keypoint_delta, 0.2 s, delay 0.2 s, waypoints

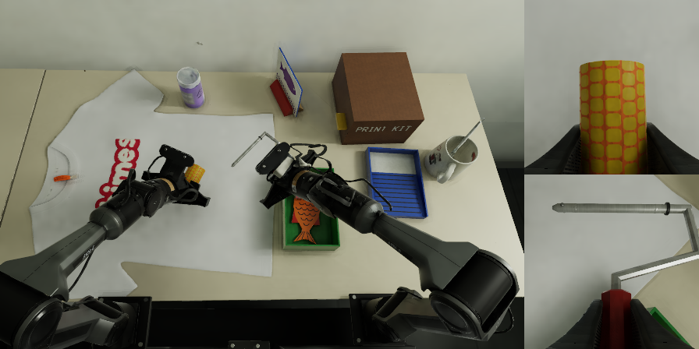R 53 732 315, -37 78 51, 68 -14 72, 20. L -161 774 299, 21 87 45, 91 -1 -41, 41. Camera 874, 3 92 39, 100 -3 0

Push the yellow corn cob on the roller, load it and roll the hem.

R500500499511498513489502491 L524494493511496486554495494
